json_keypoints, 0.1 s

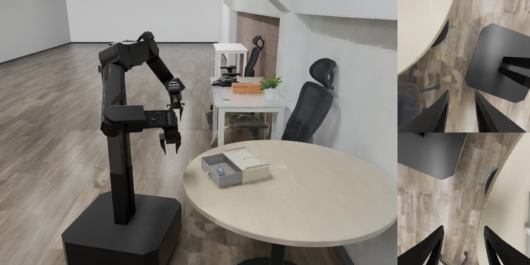R 394 -242 117, -1 11 -99, 93 37 3, 51. L 336 74 180, 16 -28 -95, -95 -31 -7, 34. Base. Camera 878 -1760 799, -21 92 -34, 98 22 0
{"right": {"points": [395.4, -255.3, 236.6, 360.8, -255.6, 116.3, 426.9, -229.0, 118.3]}, "left": {"points": [316.8, 107.8, 293.7, 310.3, 66.0, 178.2, 361.3, 82.9, 181.8]}, "base": [0.0, 0.0, 0.000]}

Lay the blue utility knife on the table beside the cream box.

{"right": {"points": [395.1, -255.2, 236.6, 360.1, -255.7, 116.3, 427.2, -228.6, 118.4]}, "left": {"points": [317.1, 108.0, 293.7, 310.1, 66.0, 178.3, 361.7, 83.1, 181.8]}, "base": [10.2, -0.5, 0.004]}
